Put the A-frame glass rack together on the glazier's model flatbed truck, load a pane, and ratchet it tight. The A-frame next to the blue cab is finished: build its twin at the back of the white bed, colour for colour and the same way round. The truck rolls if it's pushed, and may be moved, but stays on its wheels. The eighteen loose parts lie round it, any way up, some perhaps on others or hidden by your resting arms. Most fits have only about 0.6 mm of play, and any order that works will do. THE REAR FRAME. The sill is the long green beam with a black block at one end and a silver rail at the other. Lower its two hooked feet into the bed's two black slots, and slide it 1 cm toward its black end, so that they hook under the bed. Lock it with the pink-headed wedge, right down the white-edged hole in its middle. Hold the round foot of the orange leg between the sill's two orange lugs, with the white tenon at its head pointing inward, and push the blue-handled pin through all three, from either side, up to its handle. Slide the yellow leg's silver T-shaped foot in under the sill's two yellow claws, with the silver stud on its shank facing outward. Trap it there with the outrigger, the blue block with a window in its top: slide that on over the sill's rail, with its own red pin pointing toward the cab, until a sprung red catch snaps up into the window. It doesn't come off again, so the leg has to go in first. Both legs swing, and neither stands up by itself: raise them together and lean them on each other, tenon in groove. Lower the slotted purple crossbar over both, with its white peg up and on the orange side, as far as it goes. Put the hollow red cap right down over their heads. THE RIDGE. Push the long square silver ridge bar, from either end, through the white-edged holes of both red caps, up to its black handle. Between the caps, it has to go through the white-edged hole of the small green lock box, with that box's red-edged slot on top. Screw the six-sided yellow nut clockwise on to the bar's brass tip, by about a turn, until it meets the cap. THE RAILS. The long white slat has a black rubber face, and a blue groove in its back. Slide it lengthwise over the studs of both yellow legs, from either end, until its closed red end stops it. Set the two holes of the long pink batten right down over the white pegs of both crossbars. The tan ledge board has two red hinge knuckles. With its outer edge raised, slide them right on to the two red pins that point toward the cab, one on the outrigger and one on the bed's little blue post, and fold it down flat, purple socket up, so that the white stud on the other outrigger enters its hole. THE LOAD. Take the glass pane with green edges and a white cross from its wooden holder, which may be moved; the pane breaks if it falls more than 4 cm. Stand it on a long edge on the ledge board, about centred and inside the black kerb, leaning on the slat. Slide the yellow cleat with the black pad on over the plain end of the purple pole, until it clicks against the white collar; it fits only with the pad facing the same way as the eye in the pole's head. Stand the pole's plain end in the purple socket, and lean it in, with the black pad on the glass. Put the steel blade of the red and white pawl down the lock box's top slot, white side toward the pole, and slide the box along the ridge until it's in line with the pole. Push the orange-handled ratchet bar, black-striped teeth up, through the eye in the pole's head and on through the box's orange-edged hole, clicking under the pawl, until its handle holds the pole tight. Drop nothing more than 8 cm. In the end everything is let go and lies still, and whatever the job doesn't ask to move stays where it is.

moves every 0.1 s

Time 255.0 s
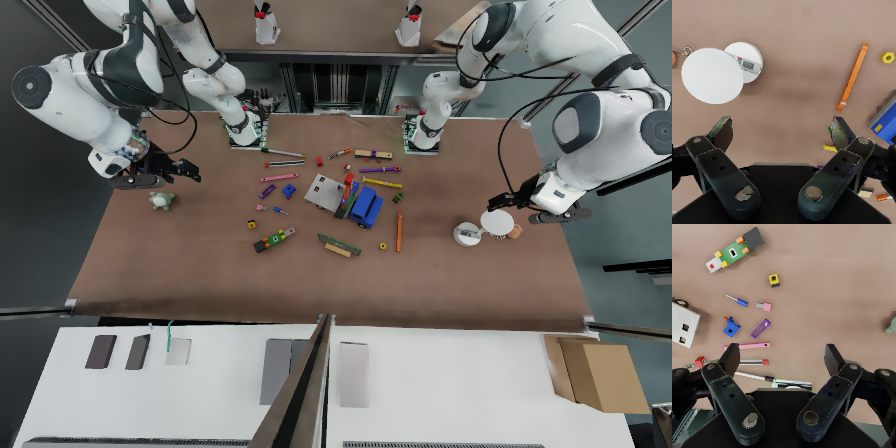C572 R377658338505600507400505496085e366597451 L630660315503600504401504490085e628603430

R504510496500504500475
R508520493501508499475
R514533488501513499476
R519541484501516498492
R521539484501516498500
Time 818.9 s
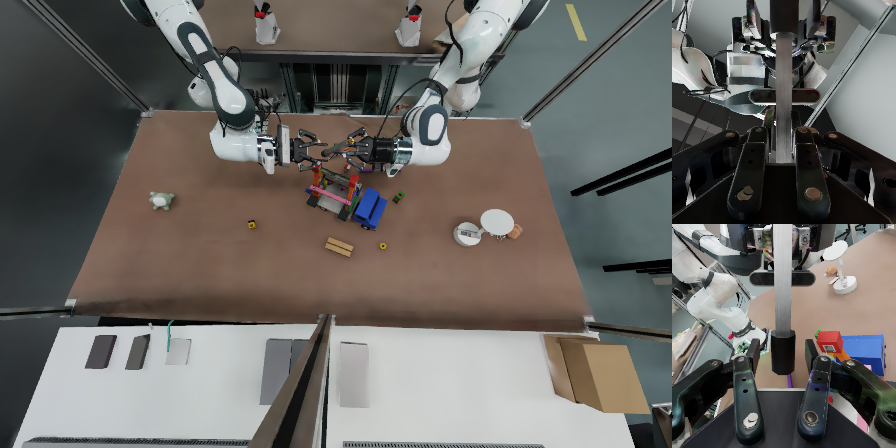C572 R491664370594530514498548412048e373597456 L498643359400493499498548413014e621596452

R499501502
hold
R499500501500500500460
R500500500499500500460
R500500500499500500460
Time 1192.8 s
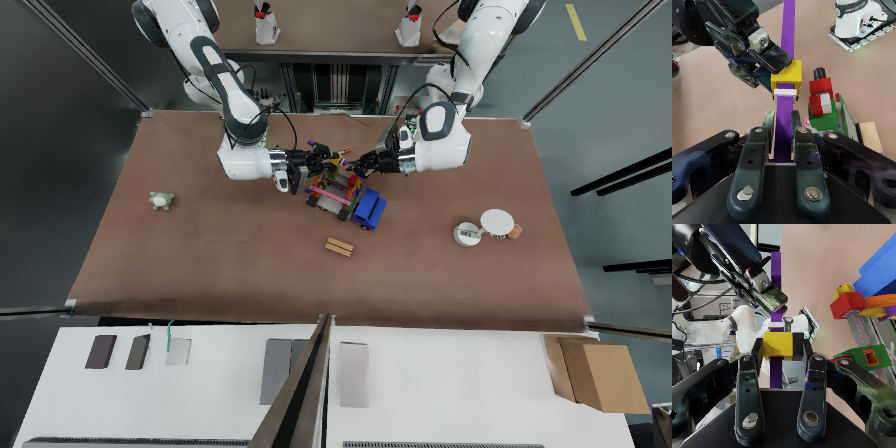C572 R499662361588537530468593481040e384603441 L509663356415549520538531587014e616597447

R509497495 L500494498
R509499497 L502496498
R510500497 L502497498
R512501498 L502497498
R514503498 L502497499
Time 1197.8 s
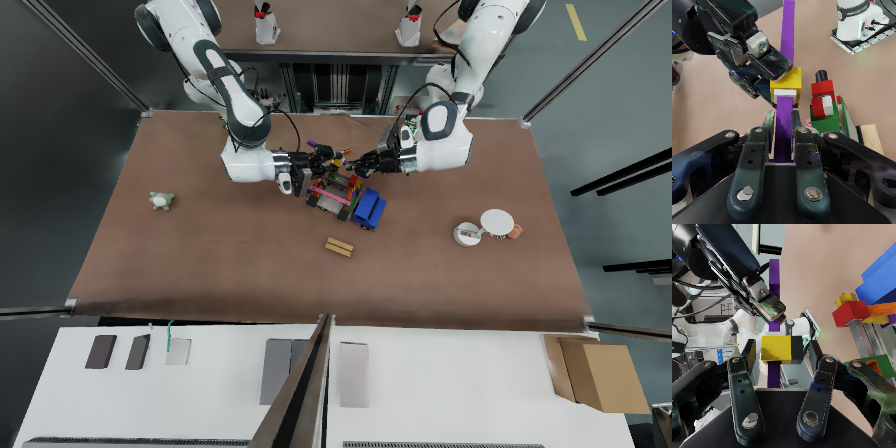C572 R502662360588536530469593480056e385604439 L509662356414548519537531588014e617597447

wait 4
R490495497
R480492493
R471488490
R466486488
R464492492500501503500
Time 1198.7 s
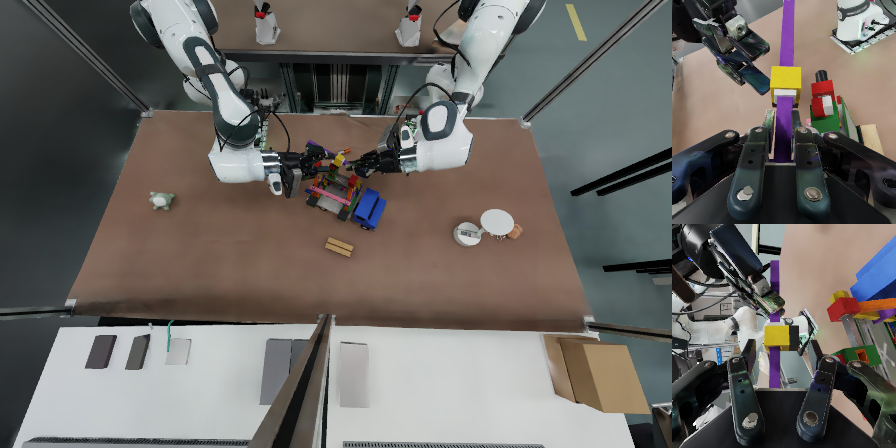C572 R494659357588537530468593480056e382603441 L509662356414548519537531588014e617597448

R464499496499501506500
R461505501498500509500 L503500506494501499490
R458508503497500511500 L507500513488502498490
R462507503497500510500 L509500514486502497490
R460507503497500510500 L510499517484502497490
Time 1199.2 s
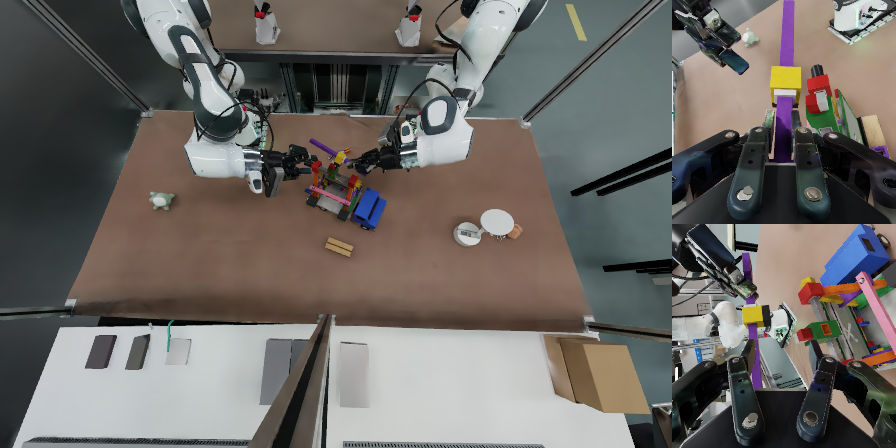C572 R478662356582549528457587476056e378600445 L511662358416551517540538583014e619596451

R458508503496500511500 L511500518483502496490
R457509503496500512500 L510501517483502496490
R455508503496501512500 L510501518482502496490
R454508503496501512500 L510501517482503496490
R455507502496501512500 L510501517483503496490
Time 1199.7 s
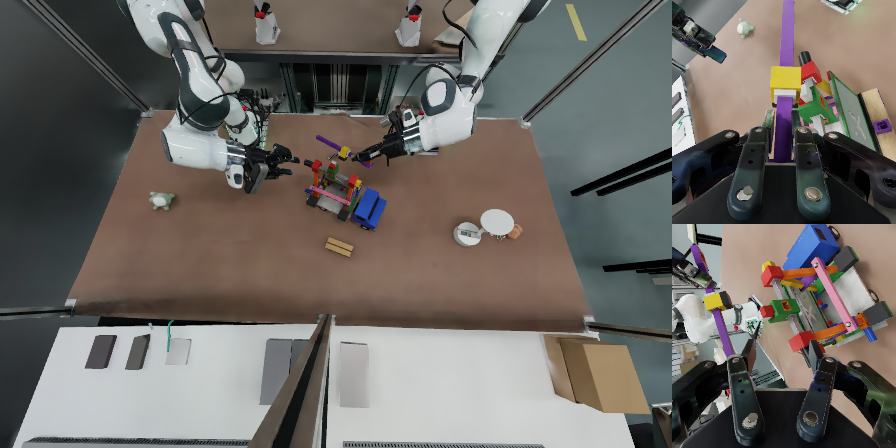C572 R463666357574563526444578472056e373598450 L514662364418557510545552573014e626595459

R455508502496501513500 L510501517483503495490
R455508502495500513500 L510500516483503495490
R457508502495500513500 L509499516483503495490
R457508502495500513500 L509499516483503495490
R456508501495501513500 L509499516483503494490
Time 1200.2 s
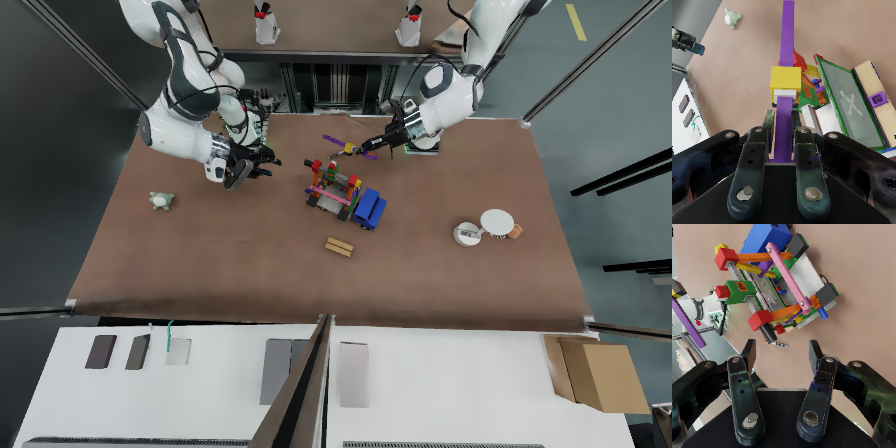C572 R443670358559578521429562467056e369596457 L519663371424565501554563556014e633595468

R457507501495501513500 L509498516483503494490
R456507501495501513500 L508498516483504494490
R456508500495501513500 L508498516483504494490
R458508500495501512500 L508498516484504494490
R457508499495501512500 L507500516483505494490
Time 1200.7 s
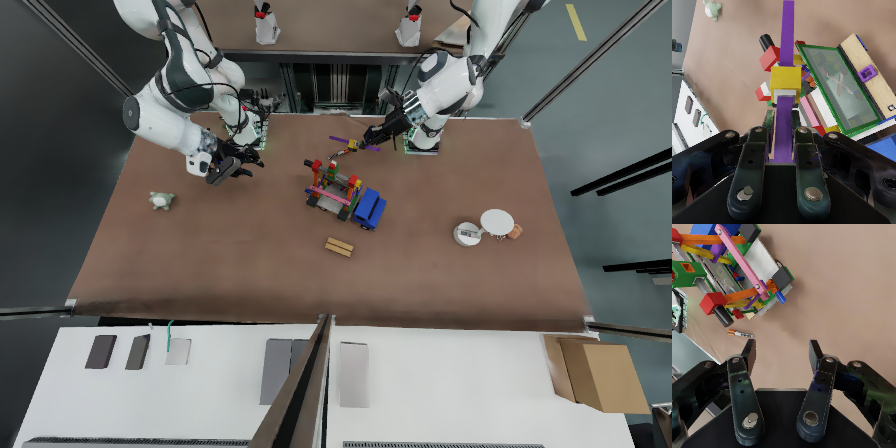C572 R424674359542589516418545464056e365595463 L522664378430571492563567539014e639596476

R457508499494501512500 L506501517483505493490
R464507498495501510500 L505501515485504494490
R467506498495501508500 L502504515483505493490
R468506497495500508500 L499508515481506491490
R471506496495500507500 L494513511480507489490
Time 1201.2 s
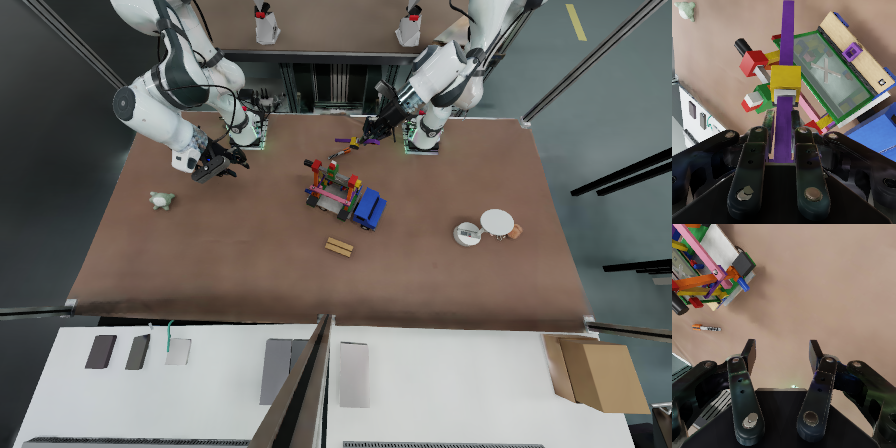C572 R410677360530595513413533462056e363595467 L523667384437576483573566520014e642597482

R474505496495501506500 L490515508480507488490
R480503496495501505500 L486516502480507488490
R483502496496501504500 L483515497481507487490
R491500496496500502500 L479516493482507487490
R496499496497500500500 L475517489483507486490
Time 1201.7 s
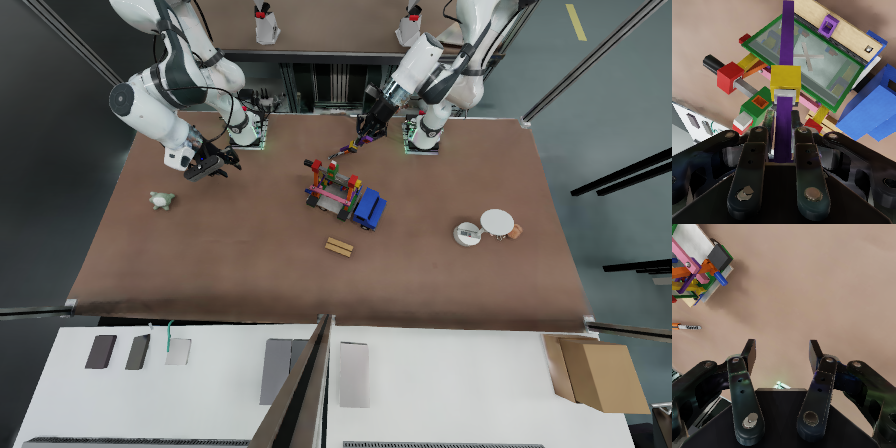C572 R401679360522597510411524461056e362595470 L521675389450581468586550491014e638597486

R500499495 L474515487486506489490
R501499495 L474512487490505492490
R501499494 L475507487492505494490
R501499494 L475504487493505494490
R501499495 L474503488493504495490
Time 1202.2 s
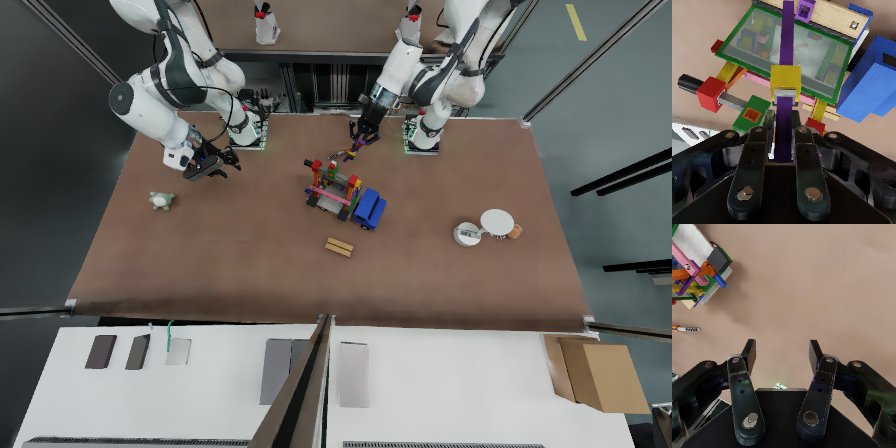C572 R401679359522597509411524462056e362595470 L517682387460582460591533476014e630597485

R501499497 L472503489494504495490
L472503490494504495490
L471504490494505495490
L471504490495505495490
L471504490495505496490
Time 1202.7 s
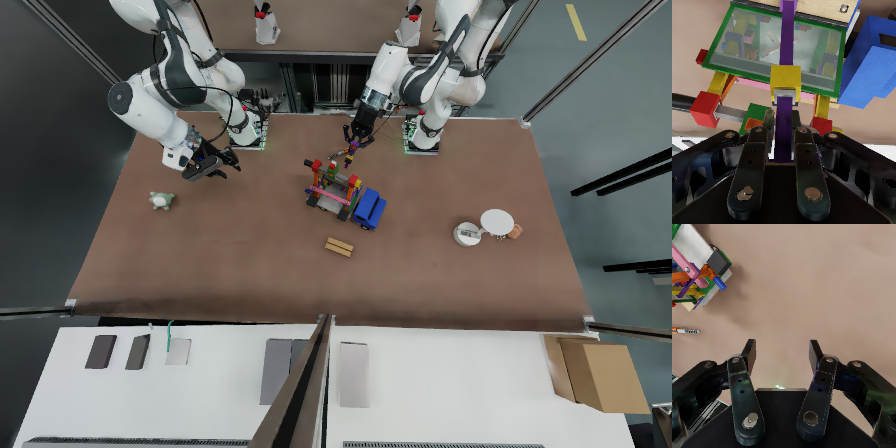C572 R401679359523597508411524462056e362595470 L514685386467582454593518467014e624596483

L472504490495505496490
L472505491496505495490
L471505492496505496490
L471506492497505496490
L472507492498504496490
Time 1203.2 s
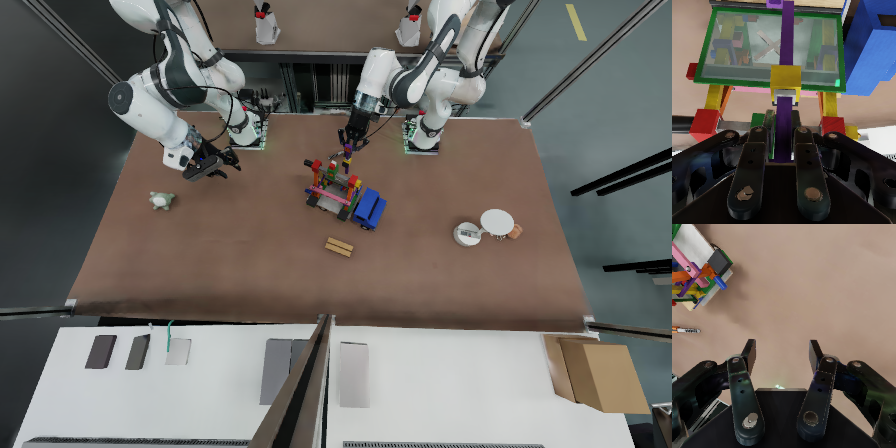C572 R401679359523597508411524461056e362595470 L510690385472581449591505459014e618596480

L472507492498504496490
L473508492500503498490
L474508493
L475508493502500503490
L477506493502499504490
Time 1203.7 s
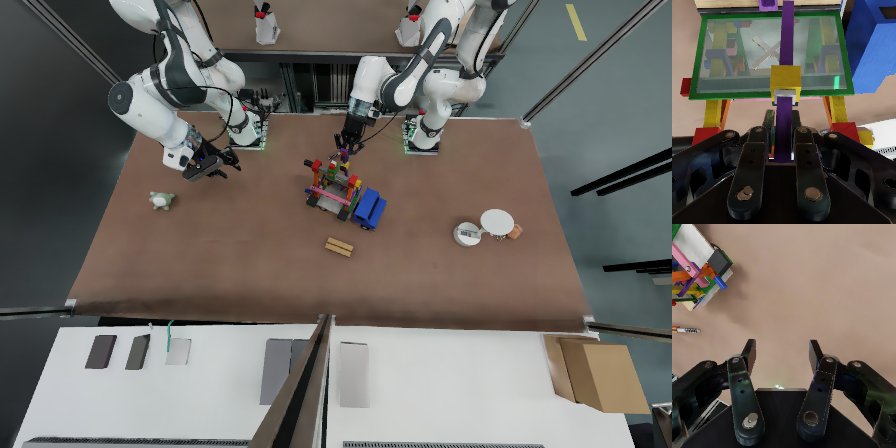C572 R401679359523597508411524461056e362595470 L508695384476581447589497455014e614596474

L478502494503499504490
L478501495503499505490
L479501494502499505490
L480502495502499505490
L480503495502500505490
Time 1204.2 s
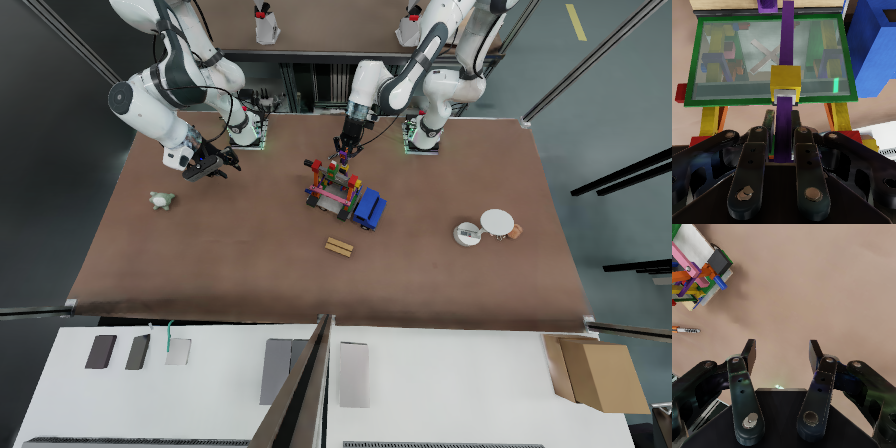C572 R401679359523597508411524461056e362595470 L507698383477581447590497456014e613596471

L480500496503500505490
L479497496503500505490
L479495496503500506490
L479494496502500506490
L480494496502500505490
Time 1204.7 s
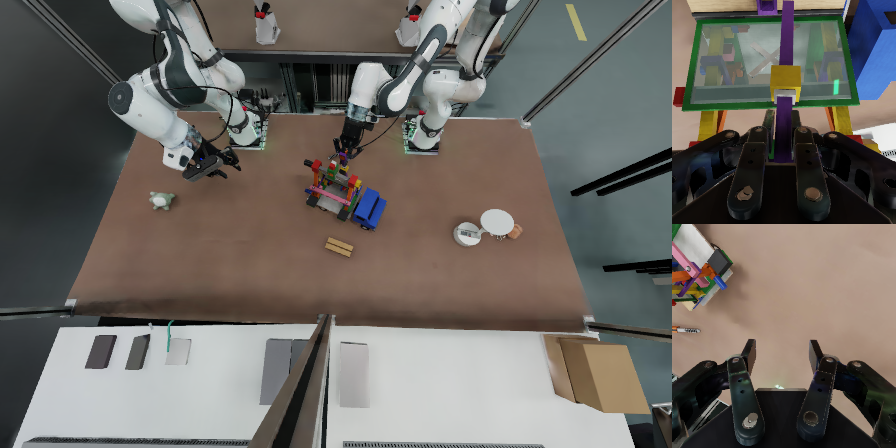C572 R401679359523597508411524461056e362595470 L507699383477582447590497456014e612596469

L480494497502500505490
L482496497502500505490
L487499499502500504490
L493501500
hold
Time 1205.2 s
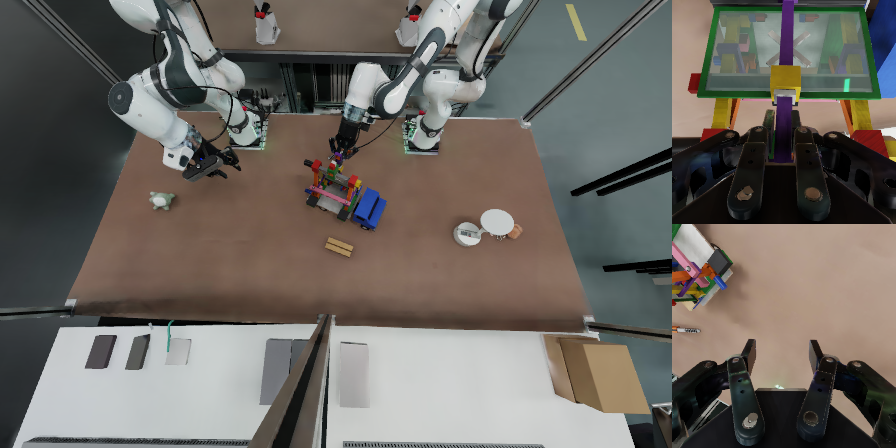C572 R401679359523597508411524461056e362595470 L501698382473582449590502456014e612596465

hold
L503498500
L503497500
L503497500
L503497500
L503497500
L503497500
L503497500
L503497500
L503498500
L503499500
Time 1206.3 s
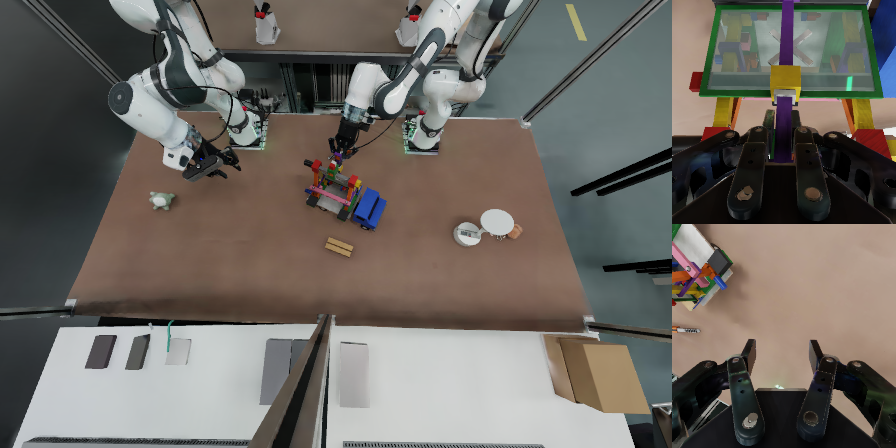C572 R401679359523597508411524461056e362595470 L501698382473581449590503456014e612596465

L503500500
L503501501
L503502501
L502502501
L501501501
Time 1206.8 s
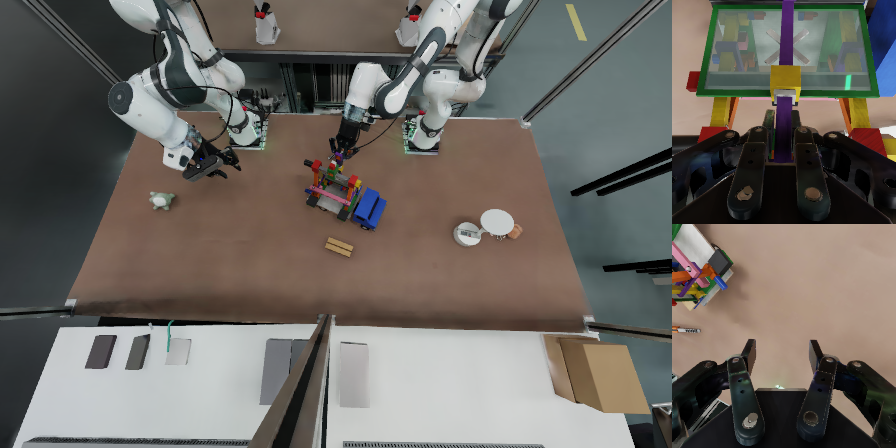C572 R401679359523597508411524461056e362595470 L502698382473581448590502456014e612596466

hold
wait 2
L499501502502500499490
L500501502
L500502502504499499490
L500503502505499498490
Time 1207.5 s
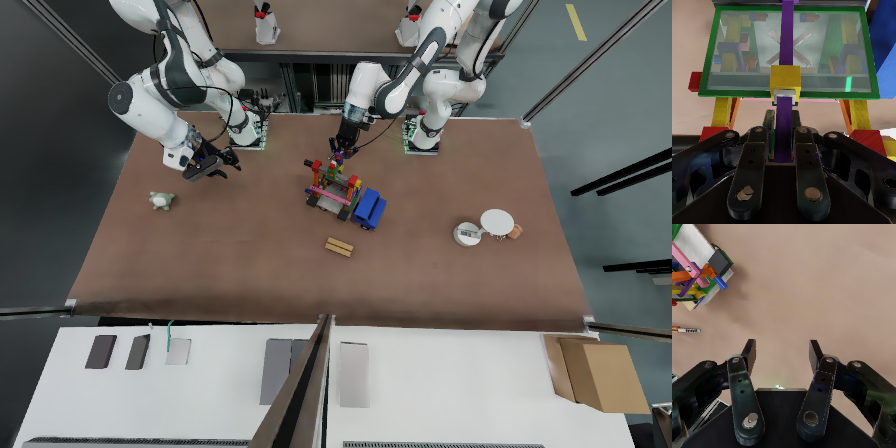C572 R402679359523597508411524461056e362595470 L502698382473582449590503457014e612596466

L501503502505499497490
L500503502505500497490
L499502501504500498490
L498501500503501498490
L498501499
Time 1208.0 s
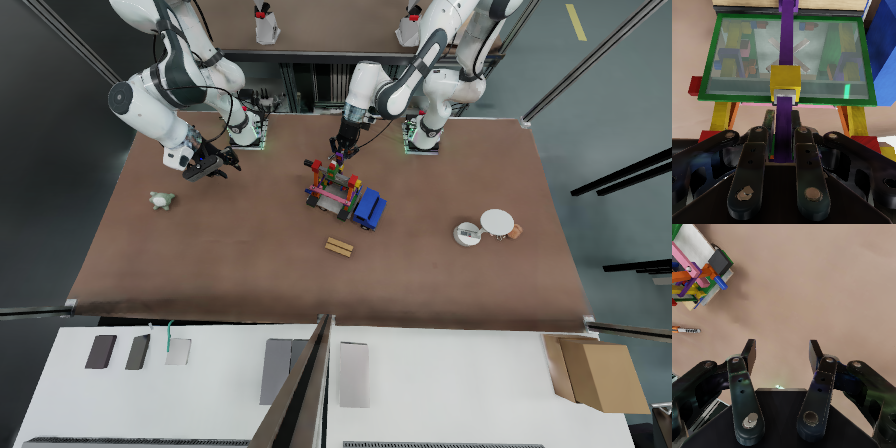C572 R402679359523597508411524461056e362595470 L503699383474584452591504458014e612596466

L497501499
L497500499
L496500500
L496501500
L497503500
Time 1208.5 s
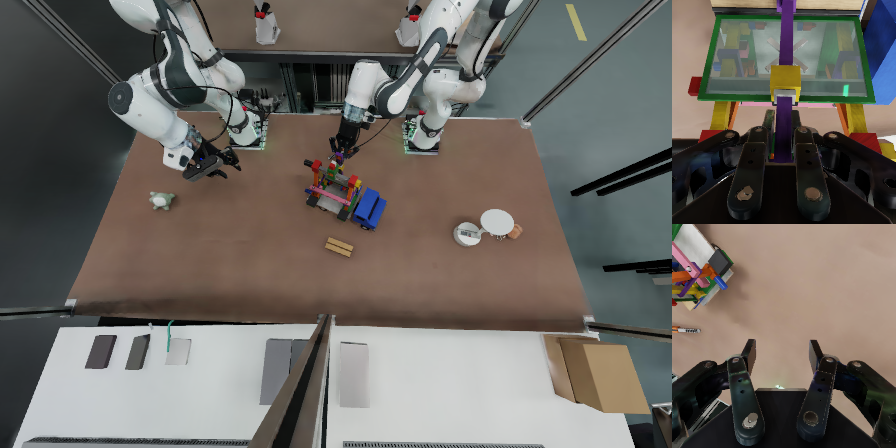C572 R402679359523597508411524461056e362595470 L503698383475584452590502457014e612596466

L497504500
L498504500
L498503500
L498502500
hold
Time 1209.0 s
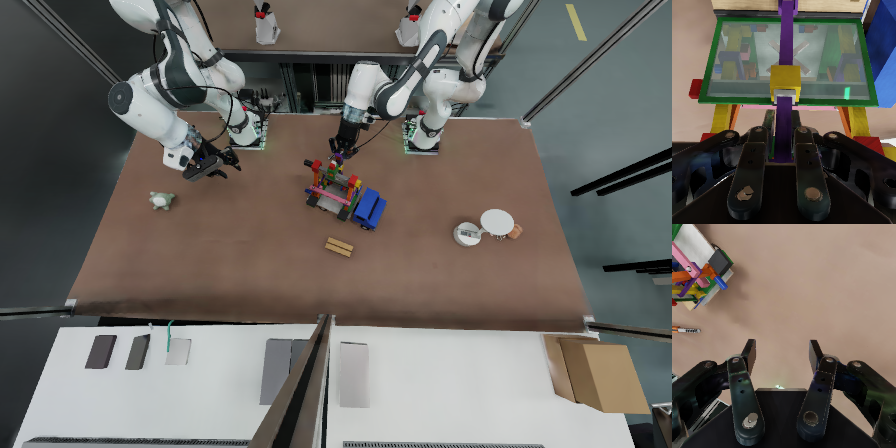C572 R402679359523597508411524461056e362595470 L502699383475585454590503457014e612596464

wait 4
L501500500500499500490
L502502500
L502503500
L503504500
L502505501
L502506501
L502506501
L503506500
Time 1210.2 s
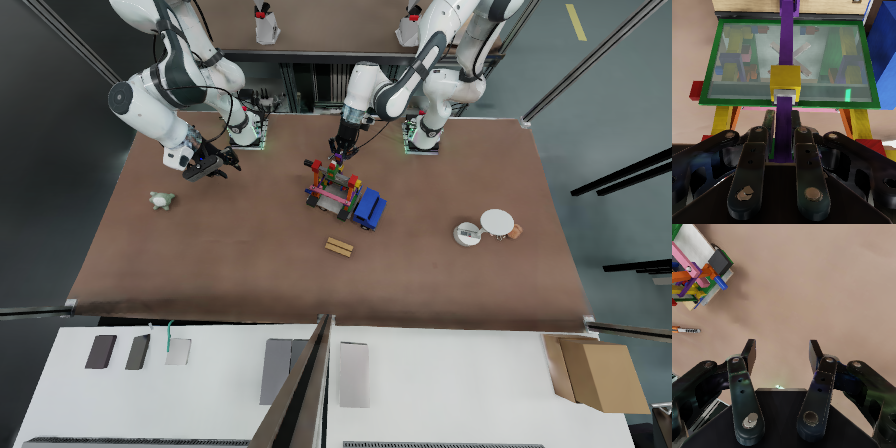C572 R402679359523597508411524461056e362595470 L502700383475586454590503457014e612596464

L502507501
L502507501
L502508501
L502508501
L502508501
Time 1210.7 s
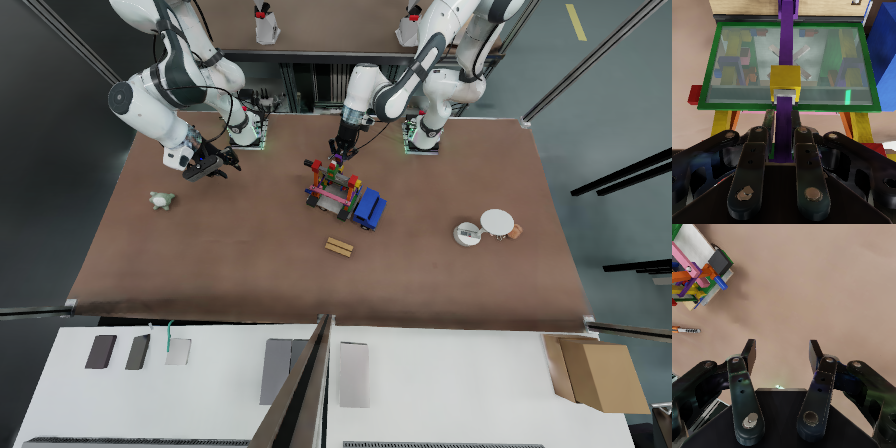C572 R402679359523597508411524461056e362595470 L502701383476586454590502457014e611596463

L502509501
L502509501
L502510502
L502510502
L502510502
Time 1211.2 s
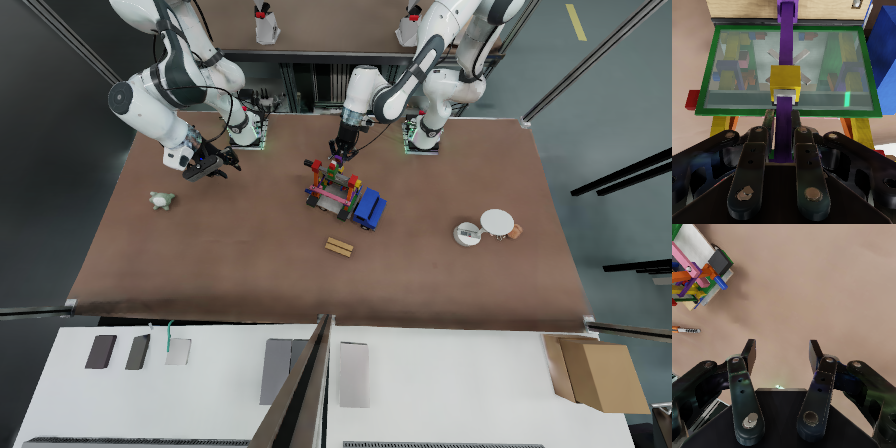C572 R402679359523597508411524461056e362595470 L502703383476586454590502457014e611596461

L502509502
L502508502
L502507501
L502506501
L502505501
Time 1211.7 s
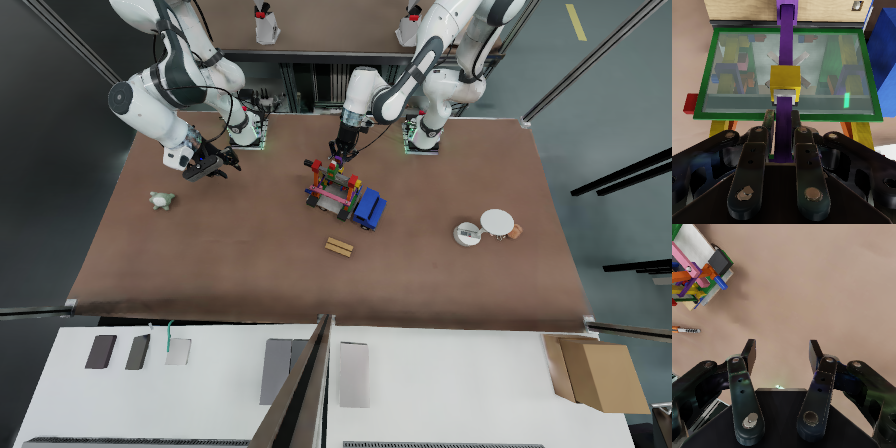C572 R402679359523597508411524461056e362595470 L502704383477586454590502457014e611596460

L502505501
L502504501
L502504501
L501502501
hold
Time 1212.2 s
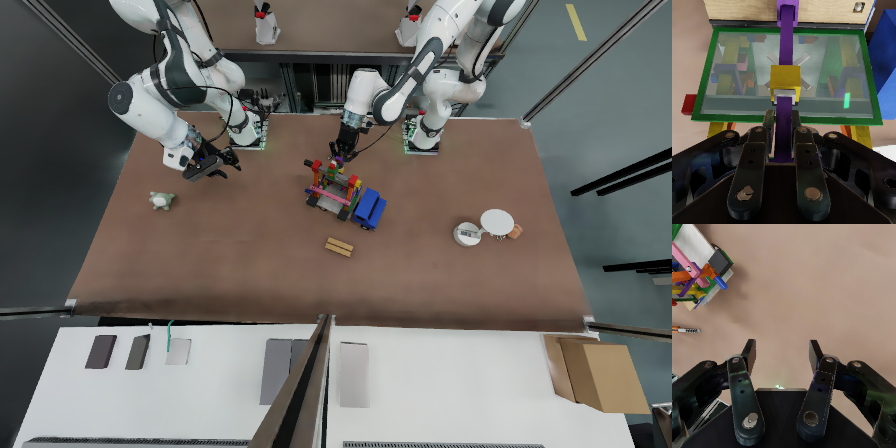C572 R402679359523597508411524461056e362595470 L502705383476585454591503458014e611596460

hold
L501501502
L501501502
L500501500501499499490
L498501498503499499490
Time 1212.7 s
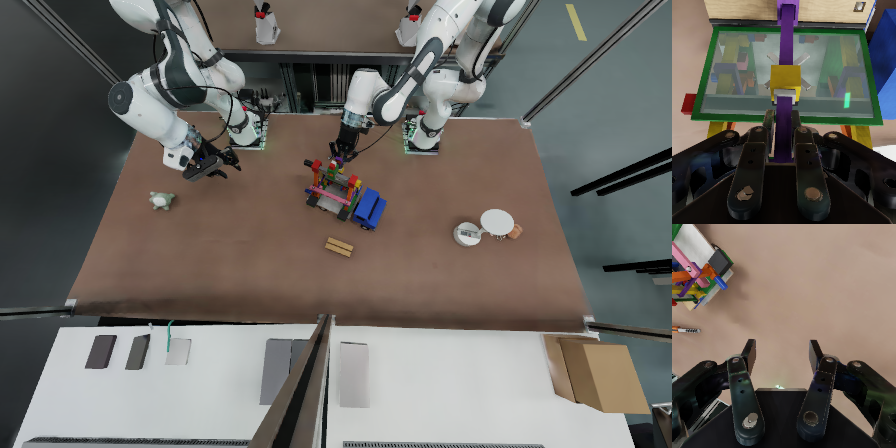C572 R402679359523597508411524461056e362595470 L502705383476585454591503458014e611596460

L497501496504499498490
L496501494506499497490
L496501494505500497490
L495501495505501497490
L495501497504501497490
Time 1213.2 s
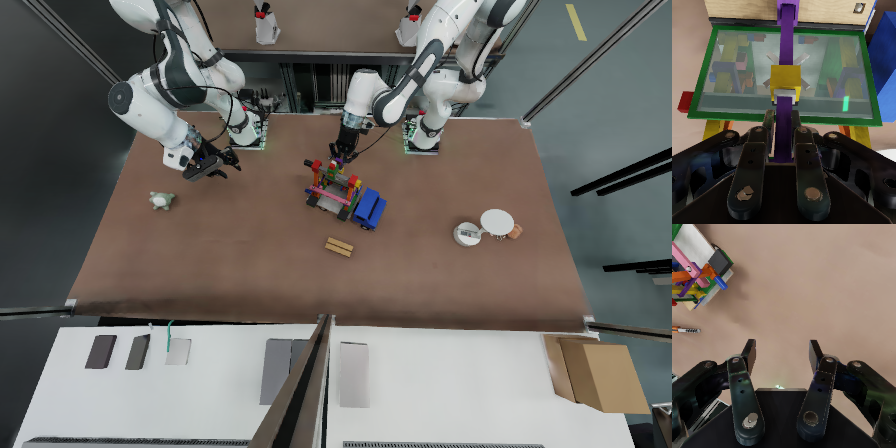C572 R402679359523597508411524461056e362595470 L503705382476586455591504459014e610597459

L496501497503501497490
L496501498503501497490
L496501498503501497490
L496500499502501498490
L497500500
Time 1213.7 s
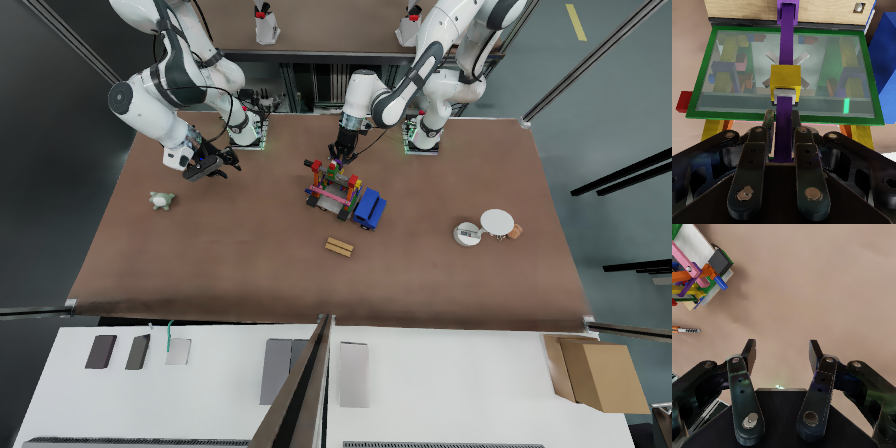C572 R402679359523597508411524461056e362595470 L502705381478588457591503459014e610597457

L498500501
hold
hold
hold
hold
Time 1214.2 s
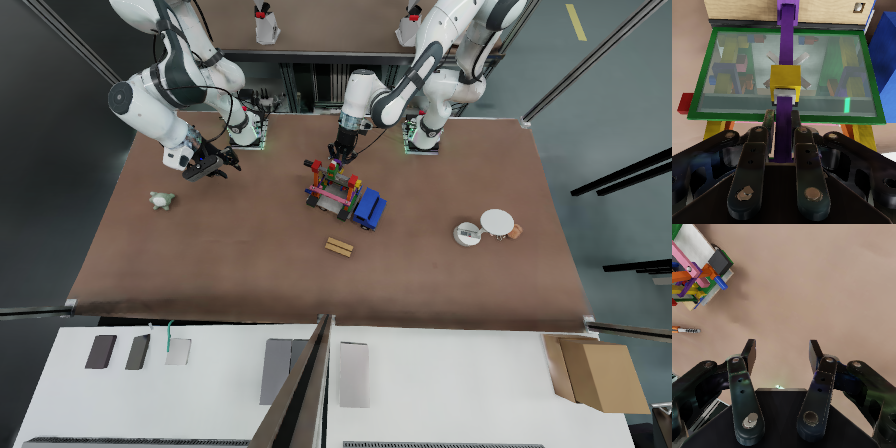C572 R402679359523597508411524461056e362595470 L502705382478588457591503459014e610597457

L500500500500500500516
L500500500500500500516
L500500500500500500516
L500499500500500500509
L501498498
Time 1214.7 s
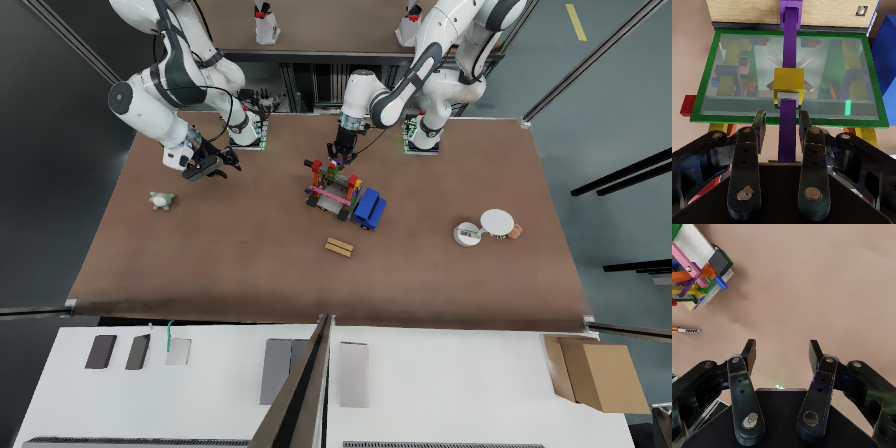C572 R402679359523597508411524461056e362595470 L501706382478588458591503459030e610597456

L502497498
L502497498
L502498499
L502498500
L502498500
L502498500
L502498500
L502498500
L502498500
L502498500
L502498500
L502498500
L502499500
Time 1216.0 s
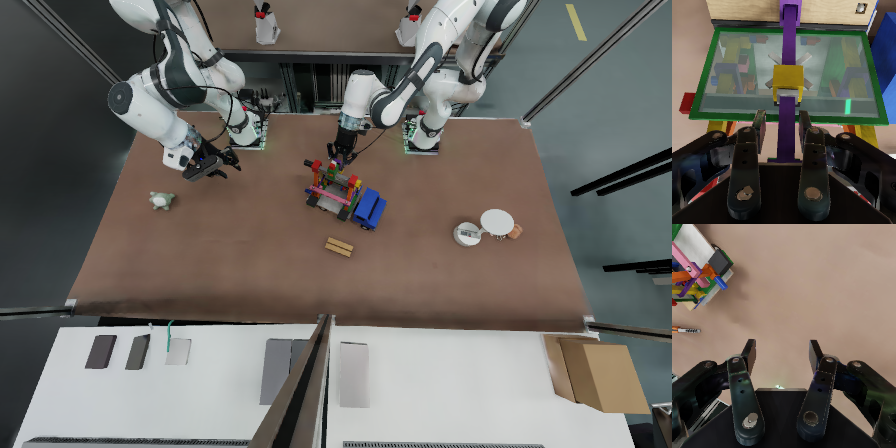C572 R401679359523597508411524461056e362595470 L501705382478588458591503458030e610597456

L502499500
hold
L502501500
L502501500
L502502501
L502501501
L501501501
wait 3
R509505507499497501489 L503491505
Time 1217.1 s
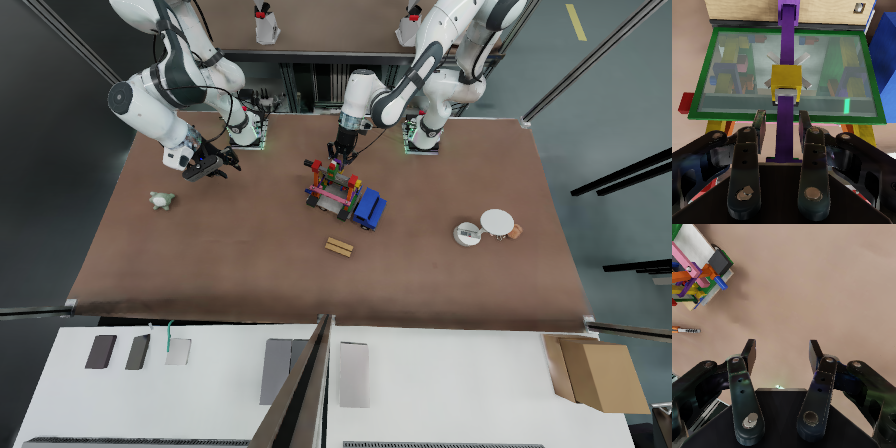C572 R402679359523597508411524461055e362595470 L501705382478588458591503459030e610597458

R517510514498493501489 L505481509
R527517522497489501489 L515473512500498500500
R532523529496487501500 L524469513500497500500
R532524530495487500500 L530470512500496500500
R531523532494487500500 L537474510501494500500
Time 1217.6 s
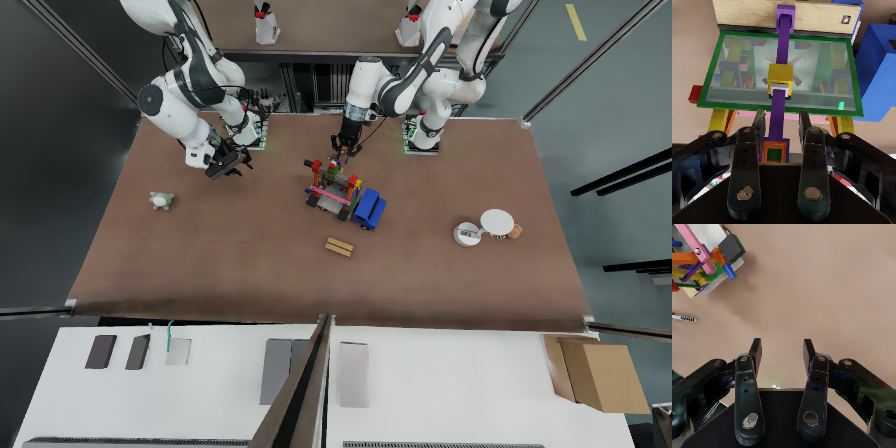C572 R411683364520597510416523450044e363595471 L505698385479589460592505461030e613596468

R530522533494486500500 L542479509503491501500
R531521534494486500500 L545482508505490501500
R521516527494490499500 L533489506504493501500
R522516527494489499500 L533491505504492501500
R523518527494488499500 L535492506506491501500
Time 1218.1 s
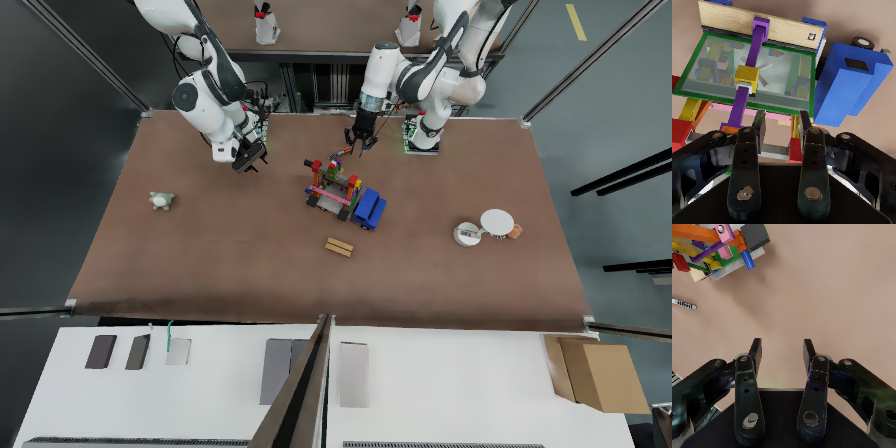C572 R423691374518598509426520435044e363595474 L521690388482591462596508474030e623596483

R528520531494486499500 L540492507507490500500
R522516525495490499500 L531493505505493500500
R523517526495490499500 L532492505504493500500
R524517527495489499500 L534492506505492500500
R528519531495487499500 L540491507506490500500
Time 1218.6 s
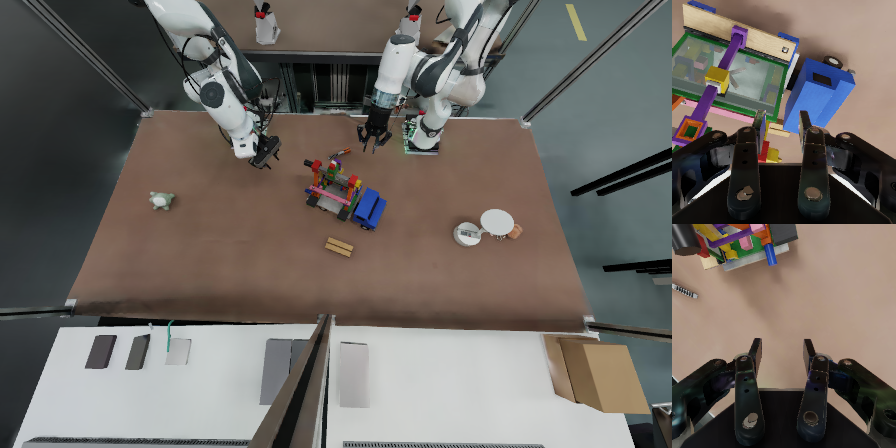C572 R433697382516598508437517424044e363595475 L534686389486593467599510487030e630598489

R522515525496490499500 L531493505505493500500
R523516526496489499500 L532492505505492501500
R525518526495488499500 L534492506505491501500
R530521528495486499500 L540491506506489500500
R523518523496489499500 L530493505504491500500
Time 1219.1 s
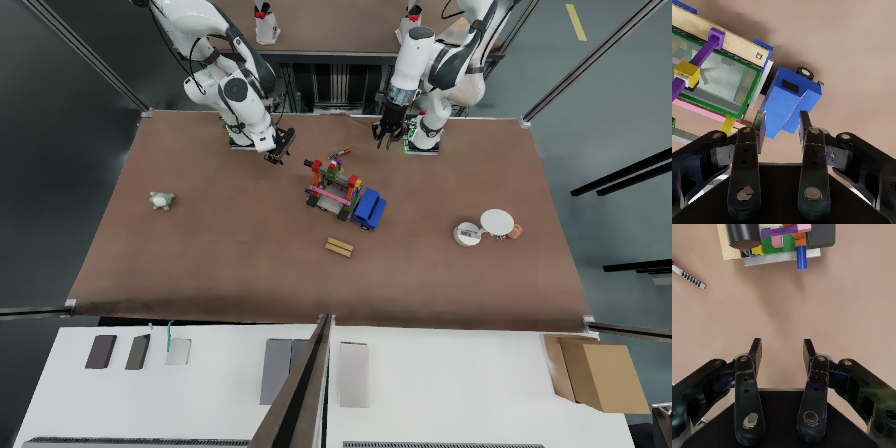C572 R442702390515599507448514416044e364595475 L547683390489595471599511498030e636600495

R525520523497489499500 L531493501504490500500
R527522523497488499500 L533493498505489500500
R532525525496486499500 L538493495506487500500
R526522520497490499500 L530495494504490500500
R528523521498489500500 L529495486503489499500
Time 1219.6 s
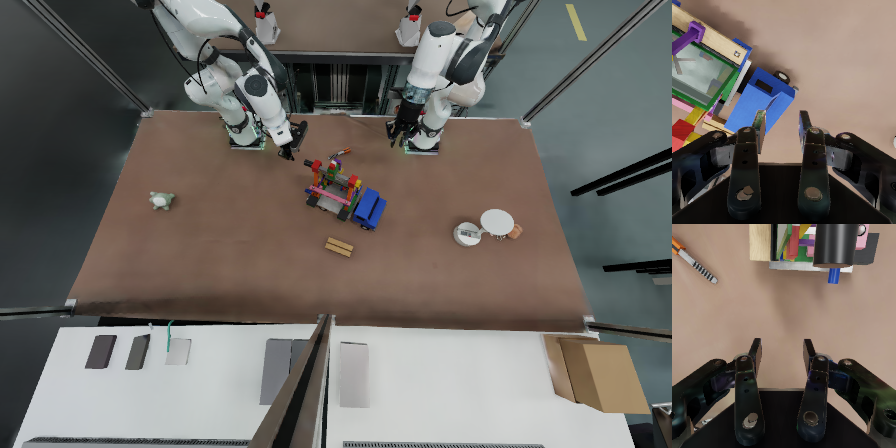C572 R453708400513599506462510408044e366595474 L560679390491597477599511511030e641602499

R529524522498488500500 L530496479503488498500
R533526524497486500500 L536496471504486497500
R527522519497489500500 L529496473503488497500
R528523519497489500500 L523496472502490496500
R529523520497487500500 L516497472502491496500
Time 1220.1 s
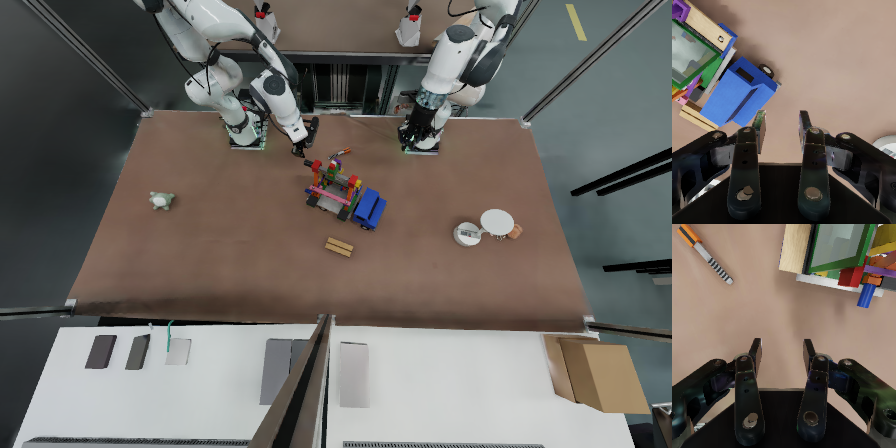C572 R462713408512599506474509404044e370595471 L569678386492598480597512522030e641602499

R533524522497485501500 L514499470502491495500
R527520517497488501500 L510500472502493495500
R529520516497488501500 L510501470503493495500
R532521516496487501500 L511502468503492495500
R536523519496485501500 L513501465503491495500
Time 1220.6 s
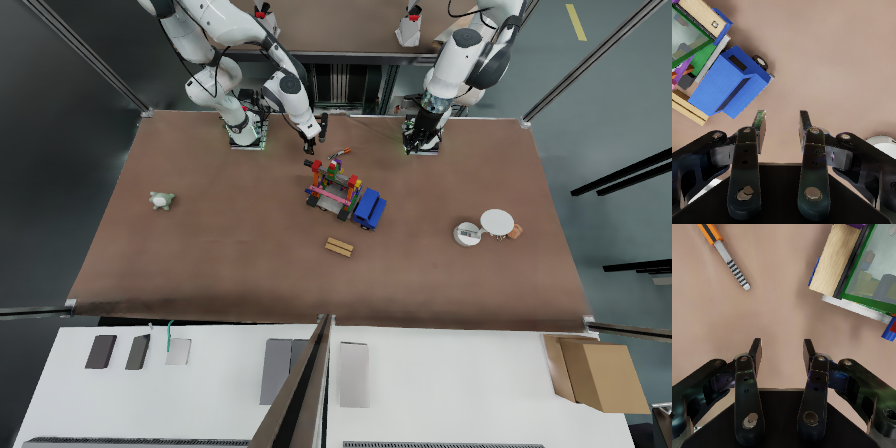C572 R471719416511599506488507401044e376595468 L573677381493598482595512529030e640601497

R530520515496488501500 L510501469503493495500
R531521516496487501500 L510502469503493495500
R533522517496486501500 L510502469503493494500
R537524521496485501500 L512502467503492494500
R531520516497488500500 L510502471502493494500
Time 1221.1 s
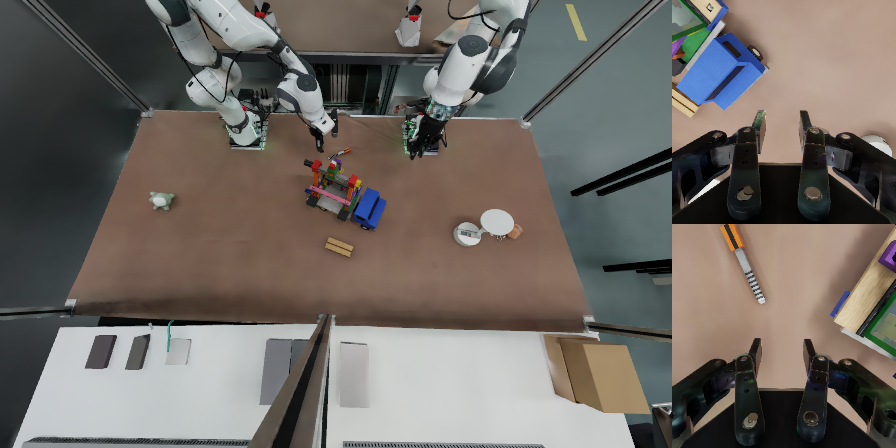C572 R482726425508600505505505400044e384597463 L576677375495599484593510536030e637599491

R530520516497489500500 L512502467503492494500
R529520514497489500500 L514503463503491494500
R530520516497488501500 L518503456504489494500
R533521519497487501500 L521503450505487494500
R534522520497487500500 L520504451505487494500
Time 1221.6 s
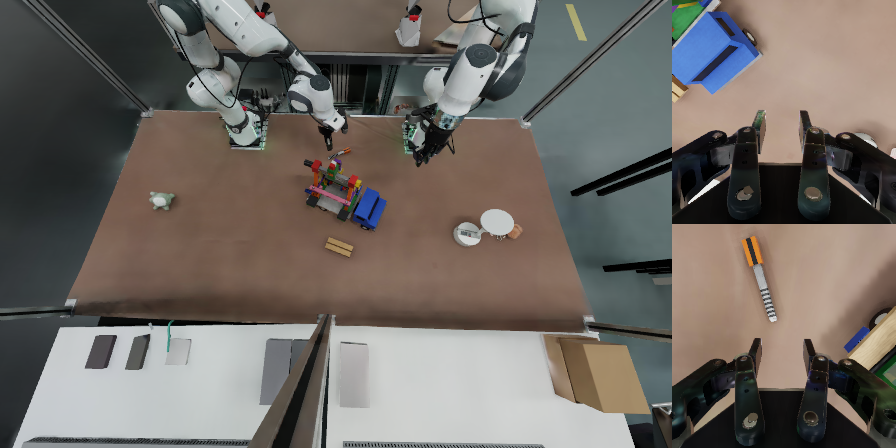C572 R491731432506600505518503402044e392600459 L581676367498599487589507545030e634597484

R535523521497487500500 L518505453504488494500
R535523521497487500500 L515505459503490494500
R535523521497487500500 L513505464503492494500
R534523520497488500500 L510504472502494494500
R533523520497488500500 L508504478502496494500
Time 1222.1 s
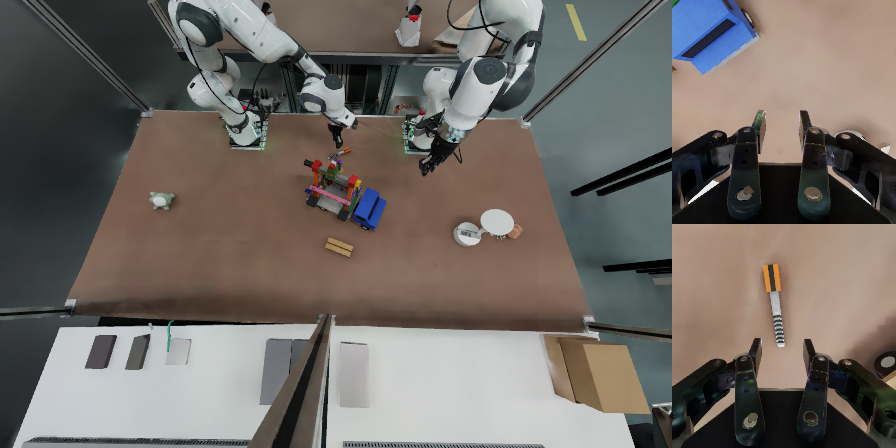C572 R501738439505600504533502406044e401605455 L584676358500600491585505552030e631595476

R532524520497488500500 L506504482501497495500
R532524520497489500500 L506504484501497495500
R531526520498492500500 L506504484501497495500
R529527518498495500500 L506504484501497495500
R526527515498497500500 L504505485501498496500
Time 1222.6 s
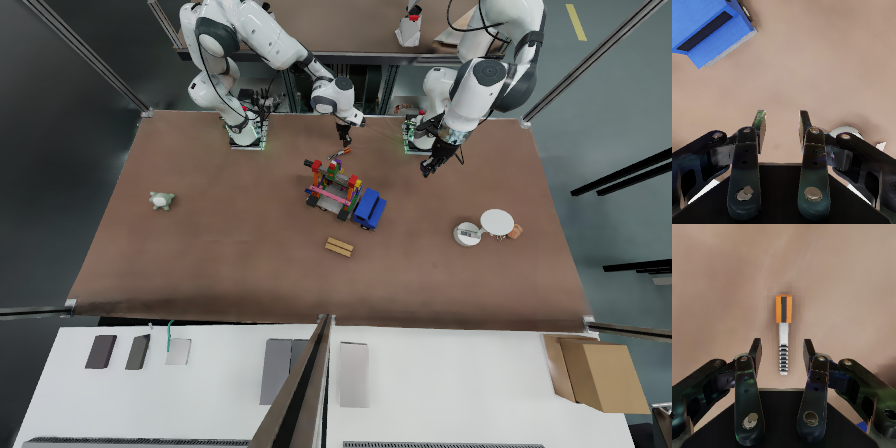C572 R510744446504600504543502410044e410611453 L586676356503600491584503554030e630595474

R519521510 L502506489501498497500
R515521506 L501505494
R511520502497500499500 L500503498
R509519501497500499500
R508519501496501499500 L500498503
